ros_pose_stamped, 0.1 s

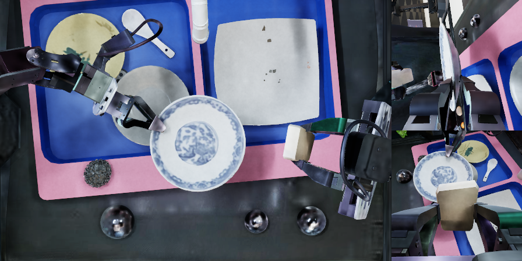R -27 -156 292, 19 74 -64, 97 -25 0, 36. L 1 57 184, -42 -84 -35, 14 31 -94, 6. Camera -2 0 859, -1 -1 -100, 0 -100 1
right_pose: {position: {x: -0.0274, y: -0.1560, z: 0.2921}, orientation: {x: -0.715, y: -0.556, z: -0.333, w: 0.260}}
right_gripper: {position: 0.0363}
left_pose: {position: {x: 0.0007, y: 0.0574, z: 0.1836}, orientation: {x: -0.182, y: -0.800, z: 0.556, w: 0.133}}
left_gripper: {position: 0.0057}

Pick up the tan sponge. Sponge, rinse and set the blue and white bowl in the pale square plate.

right_pose: {position: {x: -0.0285, y: -0.1570, z: 0.2901}, orientation: {x: -0.714, y: -0.559, z: -0.334, w: 0.258}}
right_gripper: {position: 0.0000}
left_pose: {position: {x: -0.0002, y: 0.0564, z: 0.1979}, orientation: {x: -0.178, y: -0.769, z: 0.598, w: 0.140}}
left_gripper: {position: 0.0000}
